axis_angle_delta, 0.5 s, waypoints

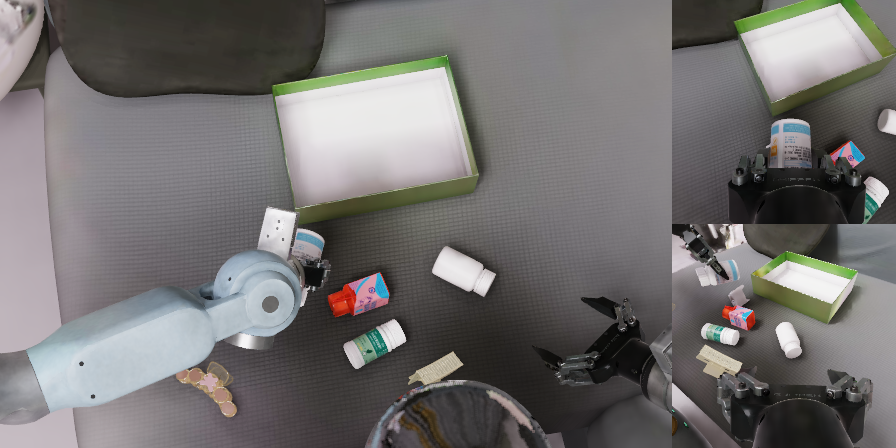R 307 -261 142, 63 41 -66, 56 -83 1, 93. L 463 58 116, 43 -20 -88, -40 -92 1, 52. Camera -45 97 1477, 37 -7 -92, -17 -99 0

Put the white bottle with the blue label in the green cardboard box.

right position: 1.4 5.4 -1.3; rotation: -0.24 0.12 0.96 21.7; gripper: 8.0
left position: 5.0 -4.3 1.3; rotation: -0.36 0.00 0.93 4.7; gripper: 4.0
